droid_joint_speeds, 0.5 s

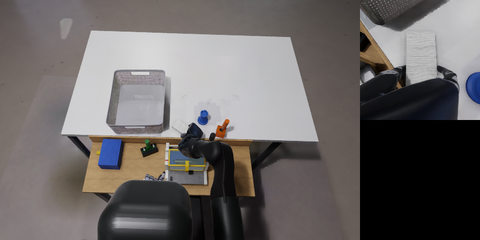R joints -86 -11 133 27 121 10 -55, 578 -90 13, 41 48 -78, 79 -61 4, 53, tips -18 87 169, -19 155 180, -22 93 113, -40 97 114, -58 100 109. L joints 8 5 -27 -5 107 5 49, 320 14 81, 88 -37 -30, 15 -38 91, 27, tips -11 109 156, -12 161 164, 3 107 105, 22 112 108, 41 115 108. Camera 29 -47 1141, 48 -1 -88, 2 -100 2

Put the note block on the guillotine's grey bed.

[-0.01, 0.00, 0.00, -0.05, 0.01, -0.02, -0.04, 0.95, 0.000, 0.000, 0.000, 0.000, 0.000, 0.000, 0.000, 0.000, 0.000, 0.000, 0.000, 0.000, 0.000, 0.000, 0.000, 0.00, 0.00, 0.00, 0.00, 0.00, 0.00, 0.00, 0.60, 0.000, 0.000, 0.000, 0.000, 0.000, 0.000, 0.000, 0.000, 0.000, 0.000, 0.000, 0.000, 0.000, 0.000, 0.000]
